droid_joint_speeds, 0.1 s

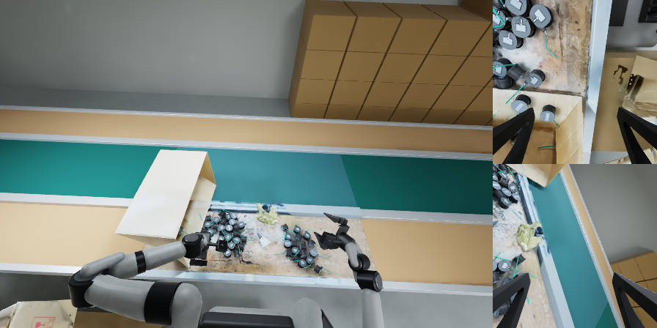R joints 40 51 59 -137 20 -13 -52, 406 -298 304, 77 56 -30, 54 -33 78, 89. L joints -55 74 -73 -140 -6 57 -57, 314 190 165, 2 1 -100, -100 -2 -2, 89. Camera -71 9 1165, 68 1 -74, 4 -100 2

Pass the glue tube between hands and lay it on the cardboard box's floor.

[-0.19, 0.01, -0.60, 0.00, 0.06, 0.48, 0.36, 0.01, 0.00, 0.00, 0.00, 0.00, 0.00, 0.00, 0.00, 0.01]
